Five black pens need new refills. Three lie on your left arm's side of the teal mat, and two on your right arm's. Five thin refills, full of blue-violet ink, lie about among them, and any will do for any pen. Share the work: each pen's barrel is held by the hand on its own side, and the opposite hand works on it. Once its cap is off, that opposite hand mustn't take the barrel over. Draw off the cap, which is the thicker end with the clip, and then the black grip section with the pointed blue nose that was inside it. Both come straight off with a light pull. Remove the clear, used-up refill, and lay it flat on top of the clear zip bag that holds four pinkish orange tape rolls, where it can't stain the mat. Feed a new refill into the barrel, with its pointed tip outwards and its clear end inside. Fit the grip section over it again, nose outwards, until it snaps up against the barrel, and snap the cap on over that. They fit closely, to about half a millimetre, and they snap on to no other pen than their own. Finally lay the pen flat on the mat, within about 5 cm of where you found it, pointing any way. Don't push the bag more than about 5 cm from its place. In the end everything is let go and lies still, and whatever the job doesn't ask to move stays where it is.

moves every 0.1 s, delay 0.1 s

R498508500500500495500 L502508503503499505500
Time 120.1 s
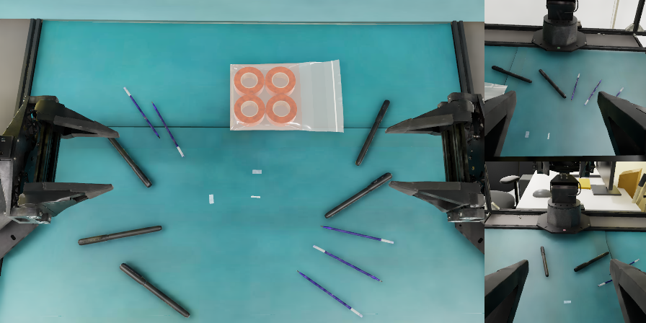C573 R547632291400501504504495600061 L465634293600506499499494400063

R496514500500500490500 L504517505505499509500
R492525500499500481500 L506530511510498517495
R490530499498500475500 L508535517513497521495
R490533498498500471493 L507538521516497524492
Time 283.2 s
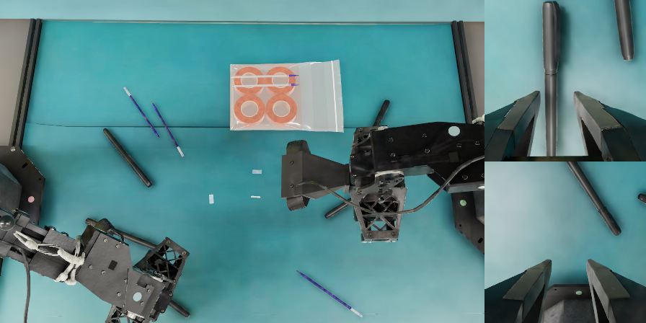C573 R553669286519598501501499600026 L465699256485598510555500584025

L504497495
L505496495499502498500
L504496495
L505496495499502498500
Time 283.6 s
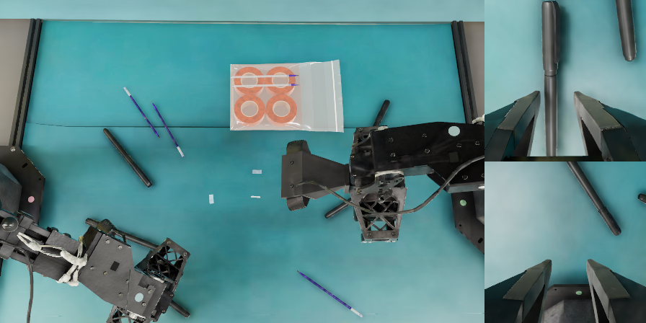C573 R553669286519598501501499600026 L465700256485598510555500583025

L504496495
L502497496
L501498498
hold
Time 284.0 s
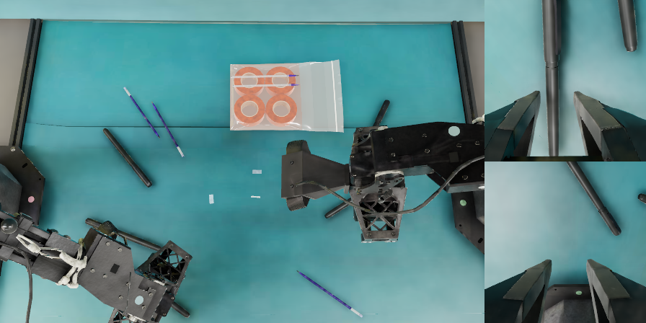C573 R553669286519598501501499600026 L466699255487599510556500583025

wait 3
L501502498
L501504496
L501506494
L500510496
L500511498
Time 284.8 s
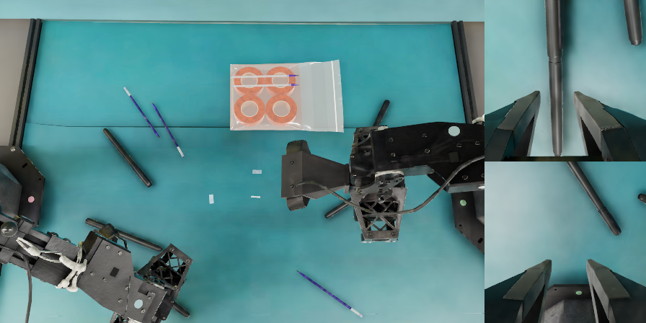C573 R553669286519598501501499600026 L466700254488599509557500582025

L500511500
L499509501
L498506501
L497506501
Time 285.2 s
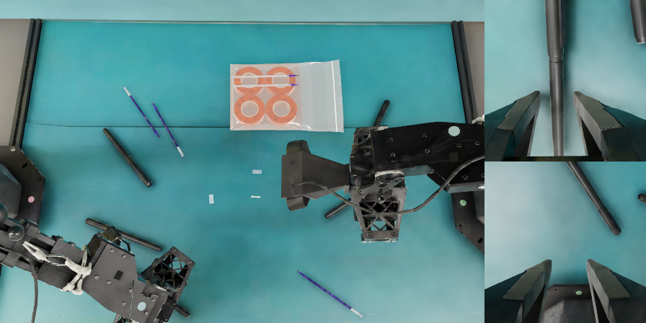C573 R553669286519598501501499600026 L467702253488599509557499582025

L497505502
L496505502
L497503501
L498502501
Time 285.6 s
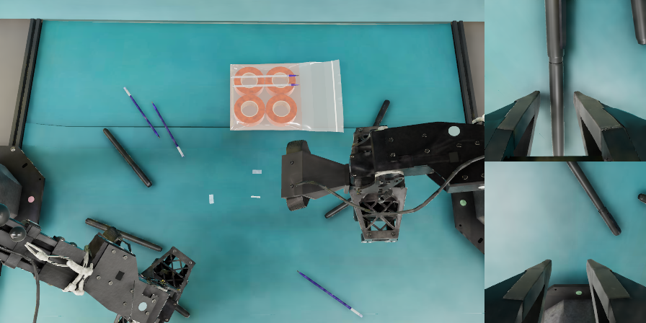C573 R553669286519598501501499600026 L467702253488599509557499582025

L498502501
L498501501
L498501501
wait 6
L500500500500499500475
L500500500500499499475
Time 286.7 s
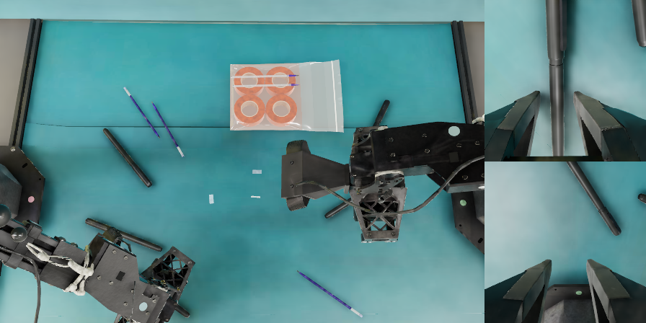C573 R553669286519598501501499600026 L467703253487599509557500582020

L500500500500500500486
L501500500500500499492
L500500500500500500492
L501500500500500499492
L500487500
L500475500
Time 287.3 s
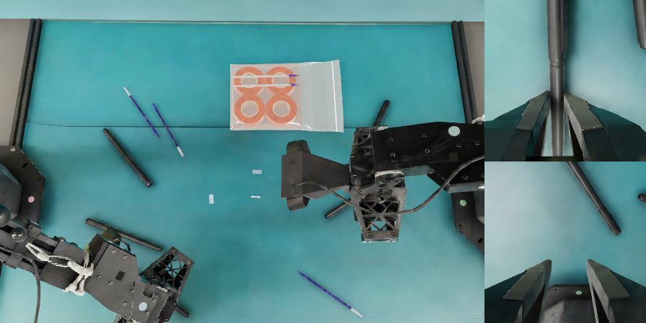C573 R553669286519598501501499600026 L466703253487599509556500583008

L505460504505513502492
L512450506509525503492
L518454508513533505492
L519461508515535506492
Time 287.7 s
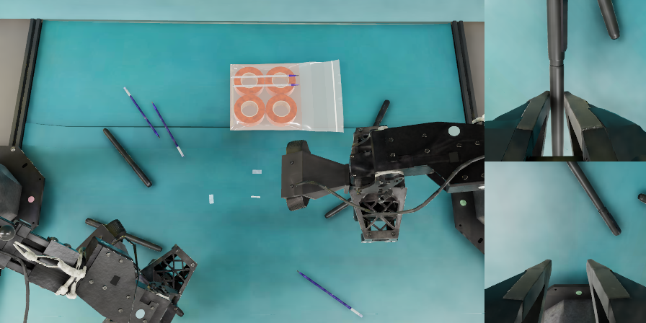C573 R553669286519598501501499600026 L467692256484597520570497571008

L520471509517536508492
L520478511518535510492
L521481512518533512492
L521482512519532513492
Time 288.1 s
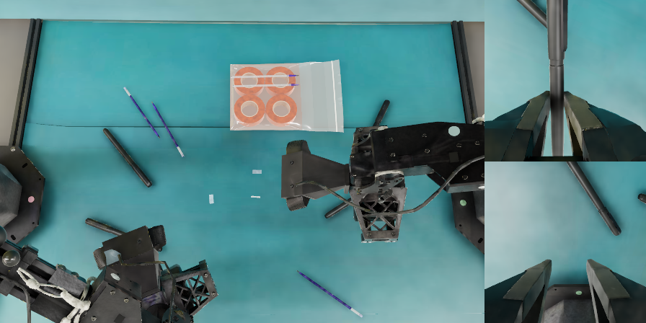C573 R553669286519598501501499600026 L472684260486588545594498534008

L522484511520531514492
L522484512521530515492
L523485512521528516492
L523485513522526517492
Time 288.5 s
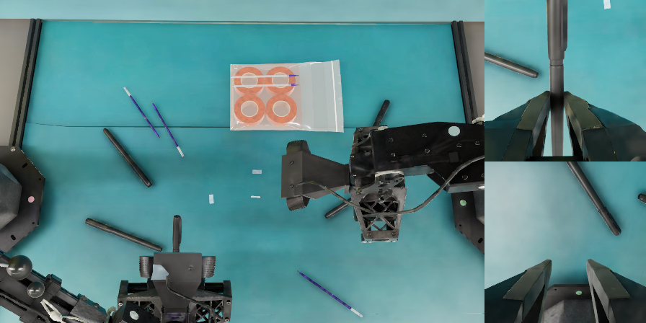C573 R553669286519598501501499600026 L478680265491572568599515497008

L525486514523523518492
L525486513524522518492
L527487515524520518492
L527487515525518518492
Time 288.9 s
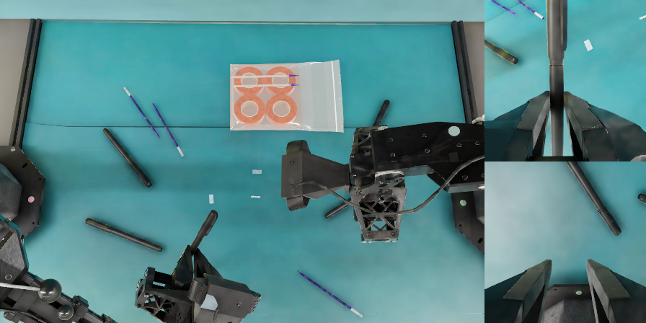C573 R553669286519598501501499600026 L485677271498549587587544478008

L529488516526515519492
L530489517527513519492
R487495500500499495500 L534491522527510518492
R474490501500499491500 L537492526527507518492
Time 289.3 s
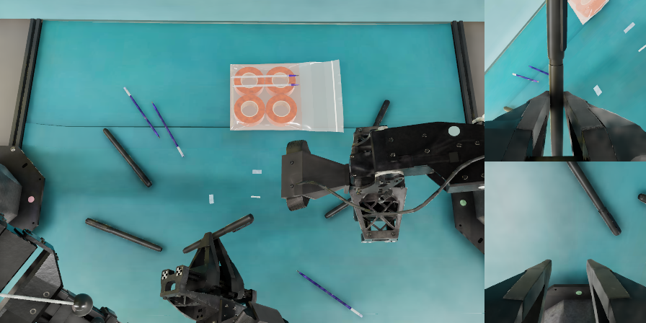C573 R553669286520598501501499600026 L493675276507520598566573480008

R454482502500497484500 L537496528523503514492
R440476503500497480500 L535498527518501509492
R440480504501497479500 L529498521511501503492
R444486503501498482500 L522497515506501500492
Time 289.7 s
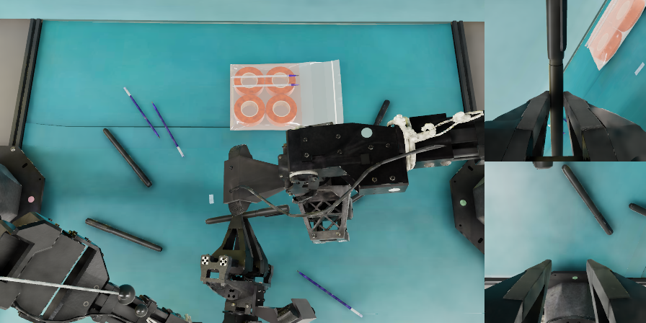C573 R537663286538592502498499600026 L504677284510496599549587498008

R458501499500499489500 L514494508502501498492
R469513497500500496500 L509492502501501497492
R480515497 L506491501500500496492
R486512496 L505491501500500496492
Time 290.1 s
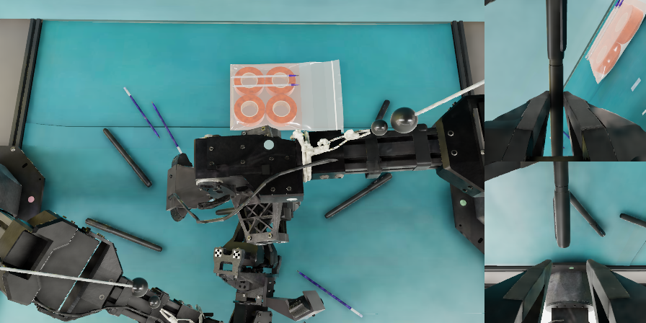C573 R523665286551586502497499600026 L508678287511493599547588501008

R492504497 L504491501500500497492
R496499497 L504491502500500497492
R497496497 L503492502
R498495497 L502494501
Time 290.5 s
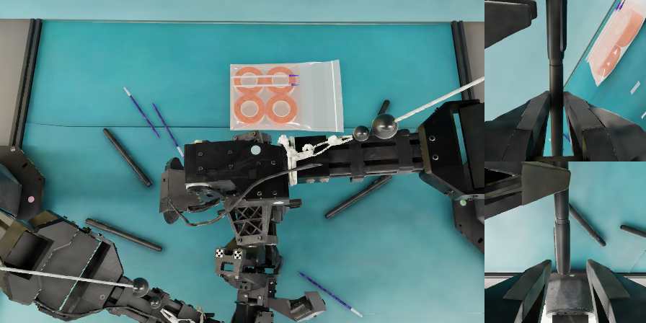C573 R521669286551586502497499600026 L508678287511492599548588501008

R499495497 L501495500
R499495497 L501496500
R499495497 L501497500
R499495499 L501497500
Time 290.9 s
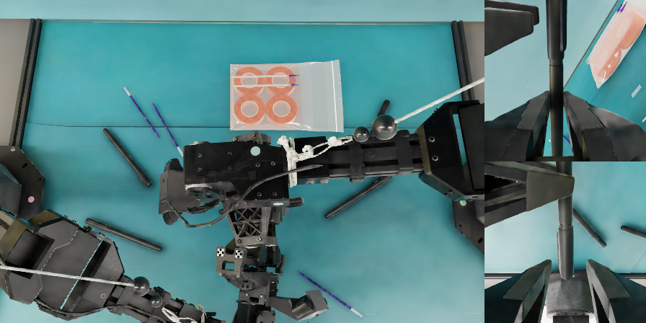C573 R520668286550586502497499600026 L509677287511492599549587502008

R500496500 L500498500
R500497501 L500497500
R500498501
R501498500 L500498499
R501498500
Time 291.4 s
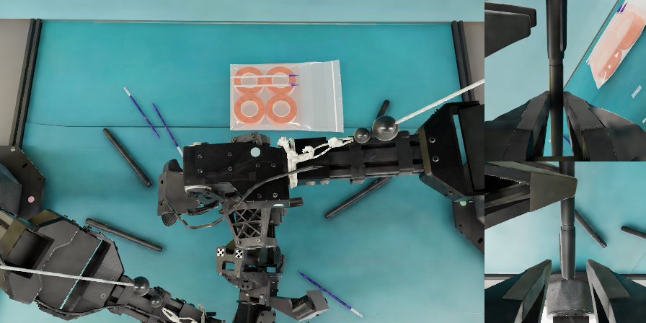C573 R520668285550587502497499600026 L509677287511492599549587502008

hold
hold
hold
hold
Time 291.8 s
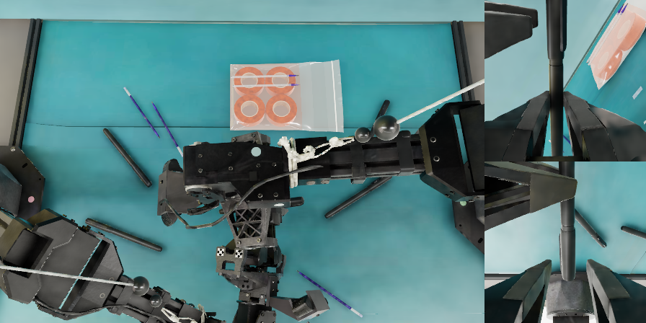C573 R520668285550587502497499600026 L509676287511492599550587501008

hold
hold
hold
R504506500
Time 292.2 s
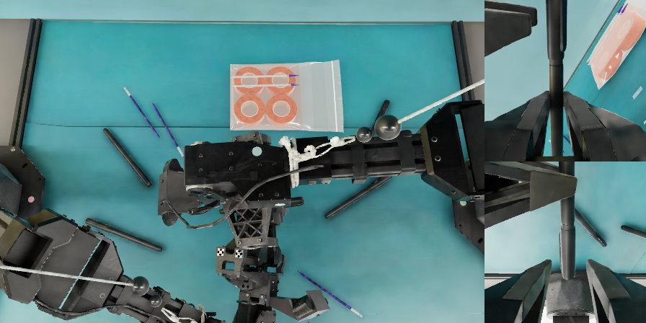C573 R520668285550587502497499600026 L509676287511492599550587501008

R507511500500499500500
R508513500
R507512500
R504508499
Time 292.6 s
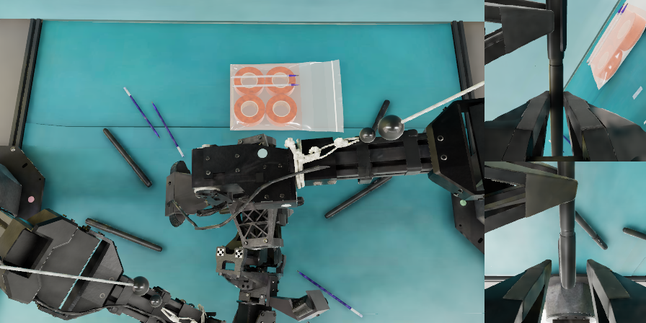C573 R523671286550587502497499600026 L509676287511492599550587501008

R502504499
R500500499
R499497499
R499498499500499499474
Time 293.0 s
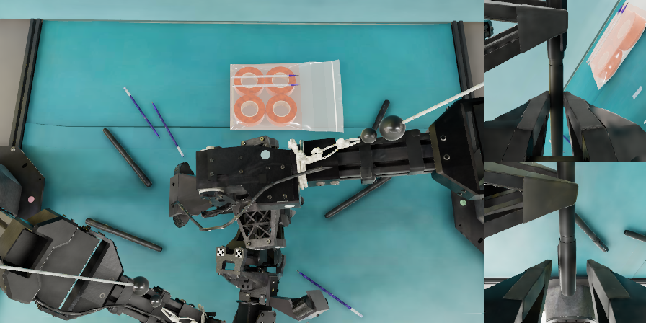C573 R523672286550587502497499600026 L509676287511492599550587501008

R498499498500499500474
R498499499500499500487
R498500499500499500490
R498500499500499500490
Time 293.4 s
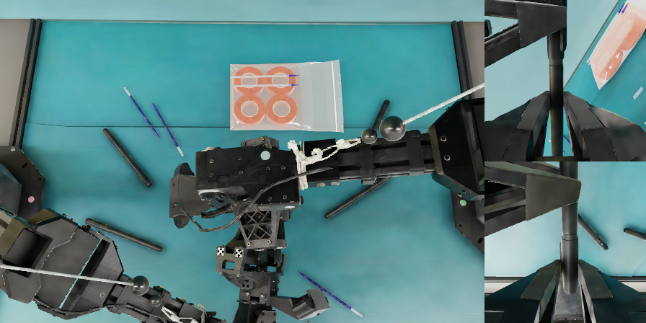C573 R523671285550586503496499600011 L509676287511492599550587501008

R498500500500500500490
R501499500
R505497499 L500502500
R513492500
R522487501
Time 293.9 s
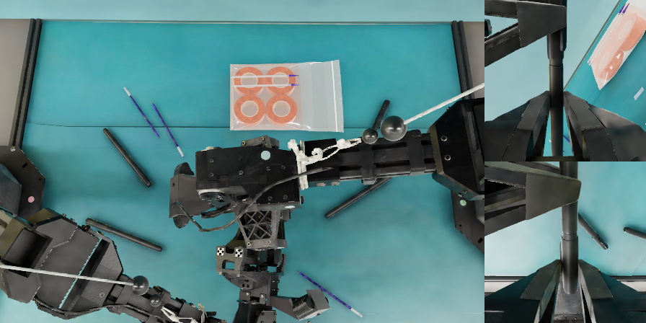C573 R524671285550586503496499600011 L509676287511492599550587501008

R525485501
R525485501 L499502500
R519490501
R514494501
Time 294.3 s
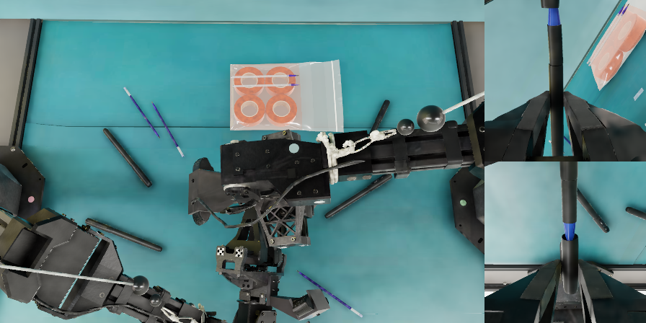C573 R531666286550587503496499600011 L509676287511492599550587501008

R510497501
R507499500
R505501500
R504503500
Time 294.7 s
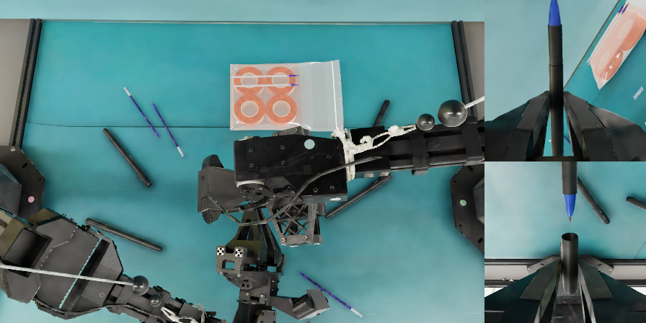C573 R534664286550587503496499600011 L509676287511492599550587501008

R502502501
R502502500
R502502500
R502502500
hold
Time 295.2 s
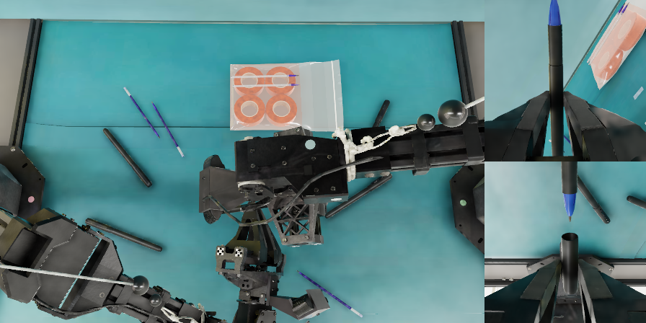C573 R534664286550586503496499600011 L509676287511492599550587501008

hold
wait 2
R500503512500500503490
R500505524500500506490
R499510544500501511490
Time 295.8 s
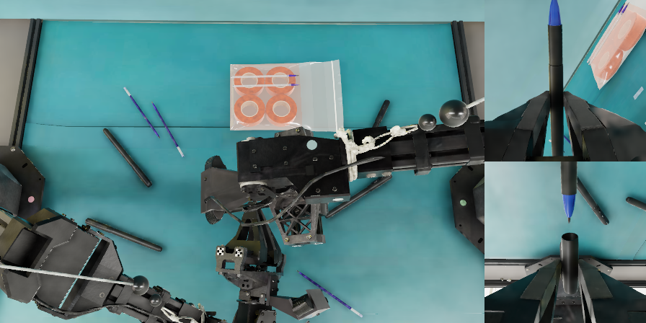C573 R535665287549587503495499600011 L509676287511492599550587501008

R499515560500503513490
R494526563500504517490
R490536559500505520490
R483549542500504523490
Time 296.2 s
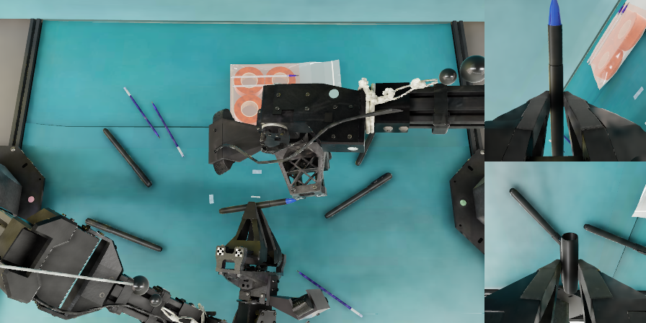C573 R534672305533594502496499600011 L509676287511492599550587501008

R478557529499504524490
R479556516499503521490
R482551512499502518490
R489545509499502510490
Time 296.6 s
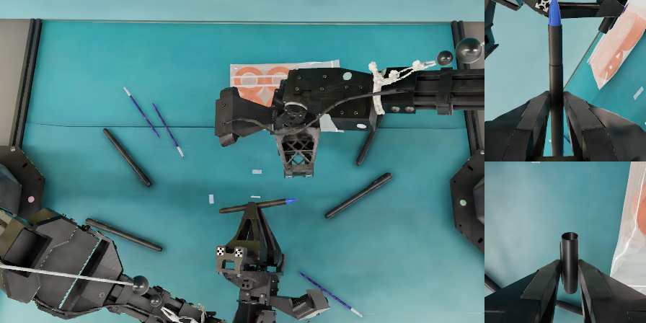C573 R527689314506600501499499600011 L509676287511492599550587501008

R496541506499502503490
R500533504
R501527503
R502519502
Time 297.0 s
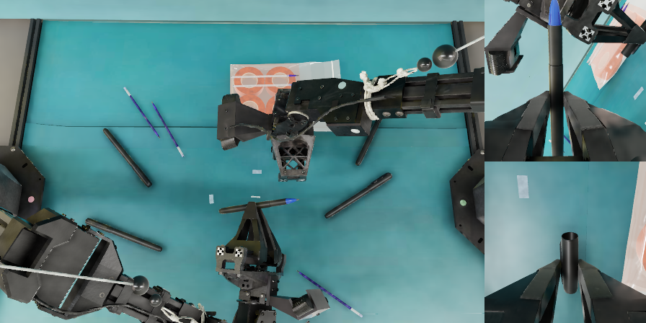C573 R525699315499600501500499600011 L509676287511492599550587501008

R502513503
R503511503
R503510503
R503509503500501498516
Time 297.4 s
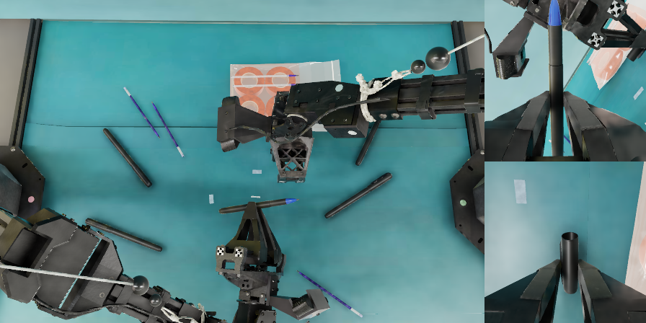C573 R525701315499600501500499600011 L509676287511492599550587501008

R502507502500501499516
R502504502500501499513
R500502501
hold
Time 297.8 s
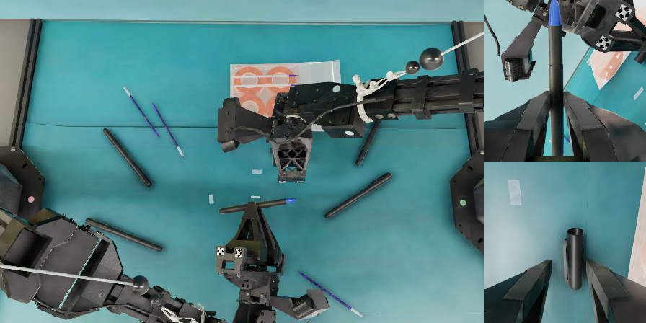C573 R525703315500600501500499600025 L509676287511492599550587501008

hold
hold
hold
hold
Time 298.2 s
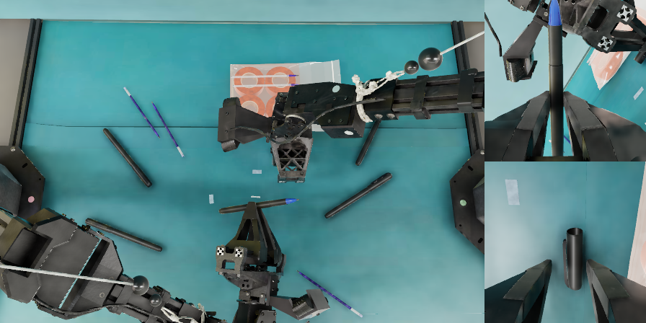C573 R525703316500600501501499600025 L509676287511492599550587501008

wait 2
R499487500
R499475500
R495455492500499497500
R488438484501499494500
R482433470501497489500
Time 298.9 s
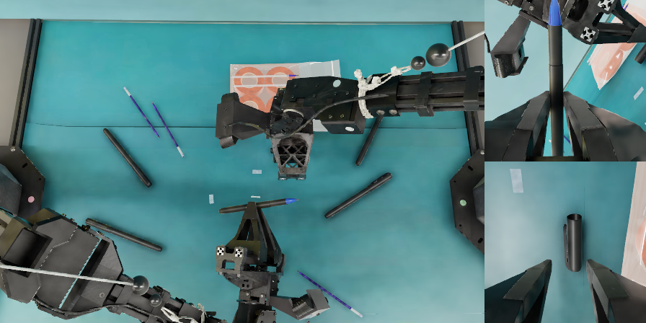C573 R526696315506600500502500600025 L509676287511492599550587501008

R478434459501495485500
R479440452500495481500
R481447449500496479500
R490464447500497482500
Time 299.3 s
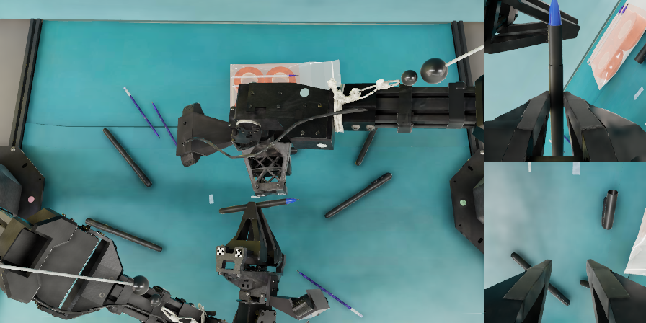C573 R518675302525597501499499600025 L509676287511492599550587501008

R497478446500497487500
R504496461500497493500
R508507475500498496500
R509511490
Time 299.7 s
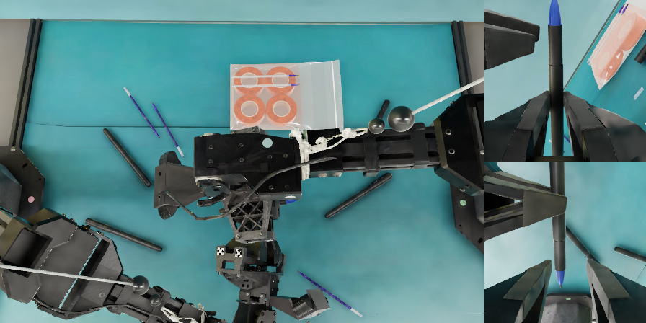C573 R517670287539592503495499600025 L509676287511492599550587501008

R509510498
R506504499
R503497499
R502493498
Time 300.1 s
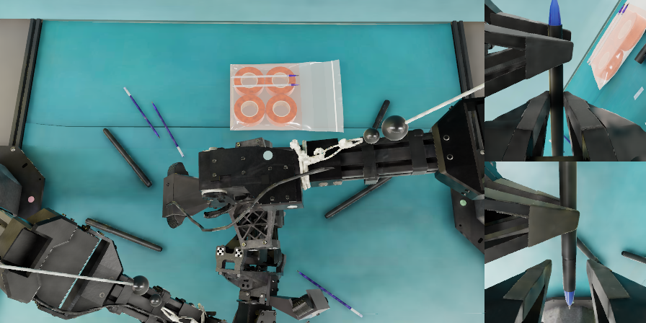C573 R520675286542591503496499600025 L509676287511492599550587501008

R502491499
R502492499
R501491499
R501492499
R500493499
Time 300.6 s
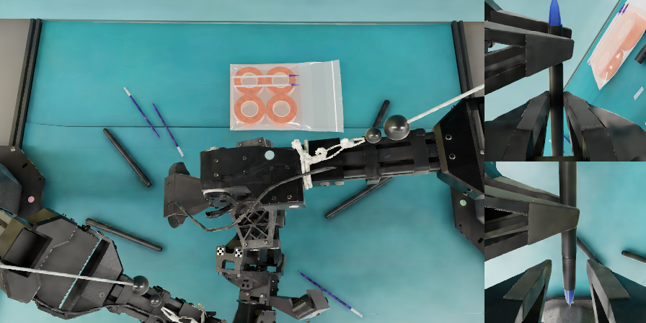C573 R520674286541591503496499600025 L509676287511492599550587501008

R501497499
hold
hold
hold
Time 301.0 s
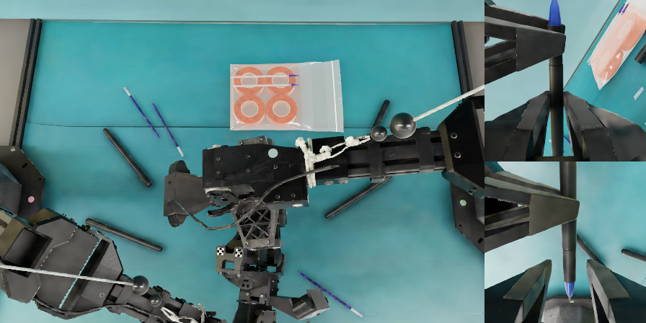C573 R520673286540592503496499600025 L509676287511492599550587501008

hold
R500500500500499501490
R500500499500499501490
R499500500500500501478
R499500500500500500483
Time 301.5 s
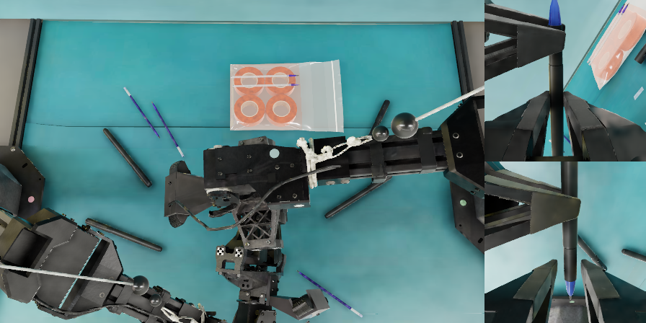C573 R520673285540592503496499600011 L509676287511492599550587501008

R500501499499500500494
R499501500500500500495
R499501500500500500495
R504498500
R509495501
R518490502
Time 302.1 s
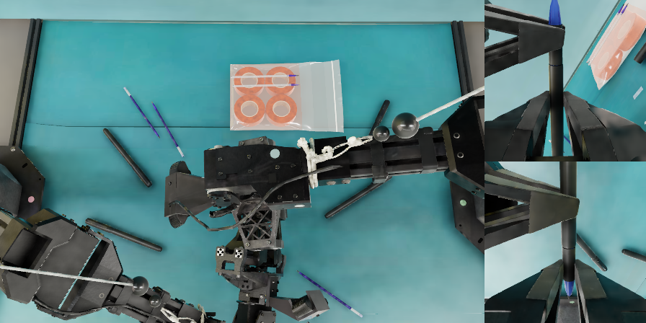C573 R520673285540592503496499600006 L509676287511492599550587501008

R524486502
R527483502
R527484502
R523488502
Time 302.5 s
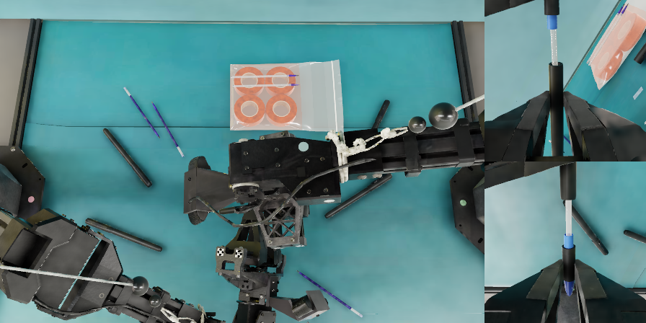C573 R528668285540592503496499600006 L509676287511492599550587501008

R518491502
R511497501
R505499501
R502502501
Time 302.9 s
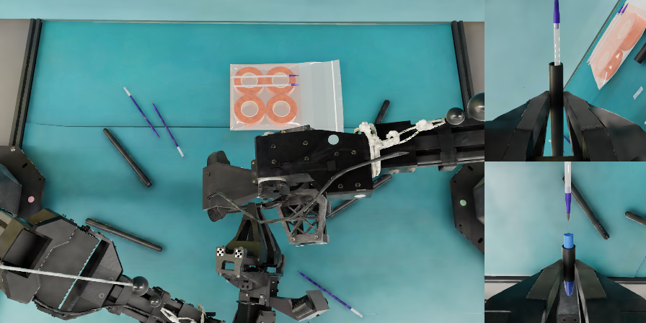C573 R534664286539592503496499600006 L509676287511492599550587501008

R501502501
R501502501
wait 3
R499505514500500503495
R500510527500501506495
R497521545500503512495 L496500500500500505492
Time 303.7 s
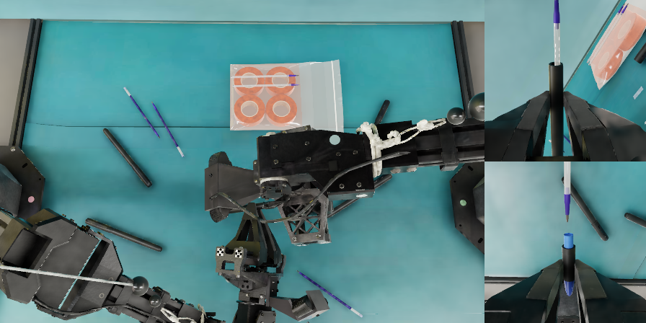C573 R534666287538592503494499600005 L509676287511492599550587501008

R494530557500504516495 L492500500500500510492
R487545549500504523495 L486500500499501518492
R482554535500504528495 L483496500498501522492
R479557521500503529495 L481493498497501523492
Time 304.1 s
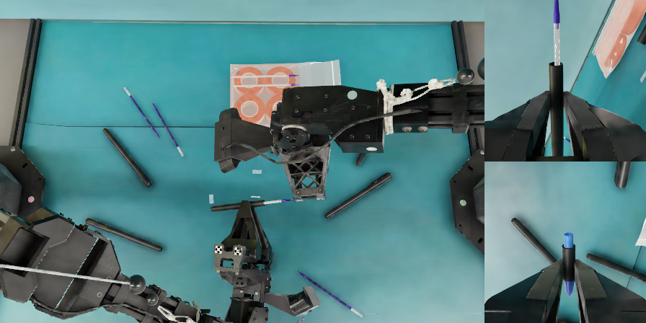C573 R532678303518598501498499600005 L505678288511493599534594503008

R478555514500503528495 L480493497497501523492
R485545509500502518495 L483494496498502519492
R492538507500502509495 L487494497498501515492
R498533504 L491494497499501510492
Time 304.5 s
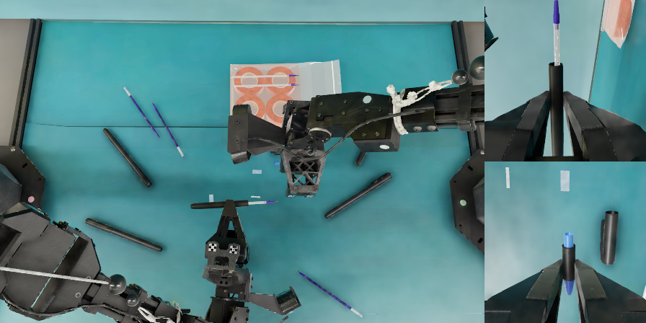C573 R525694307488599502500498600005 L499678288512497599507600502008

R500528503 L494494498498501506492
R502519502 L497494498499501503492
R503513502 L498494497
R502509502 L499494497
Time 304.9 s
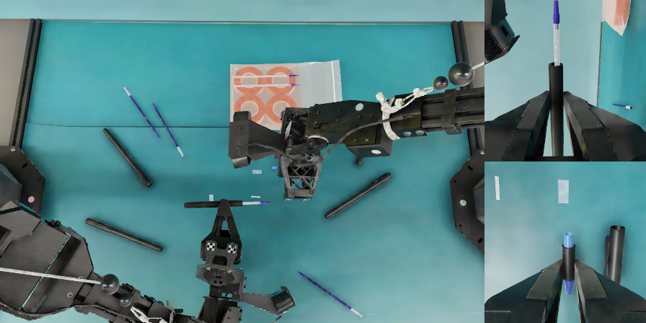C573 R524701307486599502500498600005 L497678289513499599499600501008

R502508503 L500494497
R503508503499501498515 L500494497
R502506502499501499515 L500494497
R501504502500501499512 L500495497
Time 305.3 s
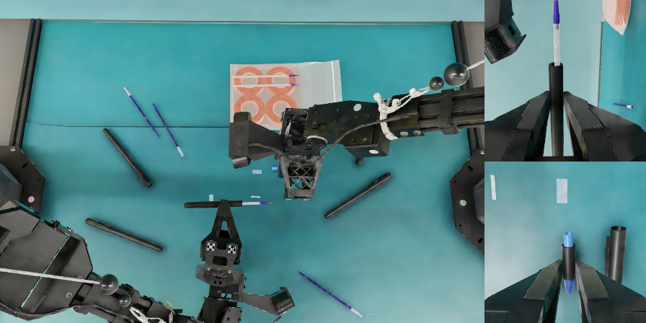C573 R525702308487599501501499600013 L497677288513499599499600501008

L500497499
hold
hold
hold
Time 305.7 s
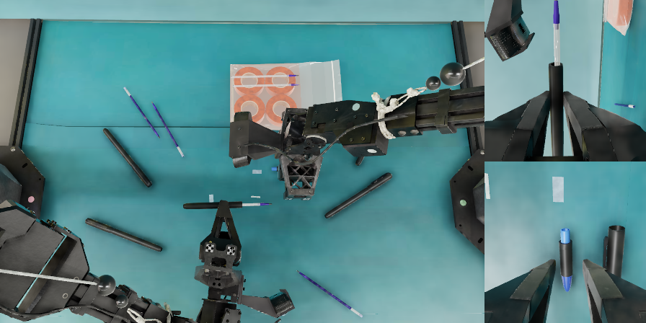C573 R525703308488599501501499600019 L497676288513499599499600501008

hold
R499499499
R499499499
hold
